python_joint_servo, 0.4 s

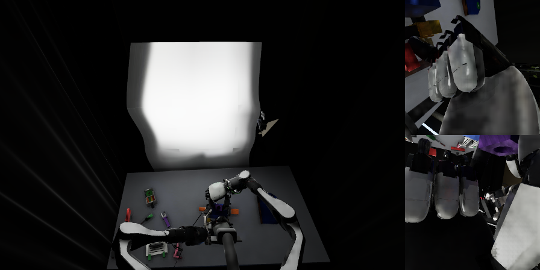R joints -22 -90 110 -97 73 25, 420 -37 130, -63 7 -77, -11 -99 0, 34, tips 30 105 75, 33 45 81, 25 75 10, 40 75 -2, 55 74 -17. L joints 39 -73 46 30 -14 115, 350 -32 87, 25 -4 -97, -14 -99 0, 16, tips 35 -95 68, 35 -51 69, 16 -73 11, 31 -72 -4, 44 -72 -18. Camera -56 55 1193, 70 -2 -71, -4 -100 -2
right.servo_j([-0.386, -1.566, 1.926, -1.694, 1.278, 0.434])
right.gripper.move(0.034)
right.move_thumb(0.030, 0.105, 0.075)
right.move_index(0.033, 0.045, 0.081)
right.move_middle(0.025, 0.075, 0.010)
right.move_ring(0.040, 0.075, -0.002)
right.move_little(0.055, 0.074, -0.017)
left.servo_j([0.689, -1.277, 0.810, 0.519, -0.239, 2.002])
left.gripper.move(0.016)
left.move_thumb(0.035, -0.095, 0.068)
left.move_index(0.035, -0.051, 0.069)
left.move_middle(0.016, -0.073, 0.011)
left.move_ring(0.031, -0.072, -0.004)
left.move_little(0.044, -0.072, -0.018)

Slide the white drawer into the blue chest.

right.servo_j([-0.387, -1.563, 1.925, -1.694, 1.277, 0.431])
right.gripper.move(0.000)
left.servo_j([0.691, -1.276, 0.810, 0.497, -0.243, 2.032])
left.gripper.move(0.027)
left.move_thumb(0.035, -0.096, 0.068)
left.move_index(0.035, -0.050, 0.070)
